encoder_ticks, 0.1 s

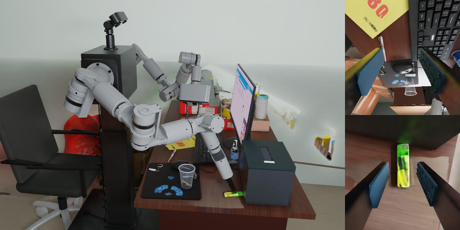R joints -26 54 24 -77 58 70 26, 575 -351 50, 40 9 -91, 21 -98 -1, 37. L joints -133 -106 132 -98 -42 120 -154, 394 77 173, -5 -36 -93, 99 -14 0, 48. Camera 446 -1434 743, -10 93 -34, 99 10 0
1755,2664,2318,1167,2706,2849,2347,37,530,838,3551,928,1572,3409,302,48

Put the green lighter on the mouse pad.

1741,2690,2315,1210,2688,2827,2334,38,530,838,3551,928,1572,3409,302,49
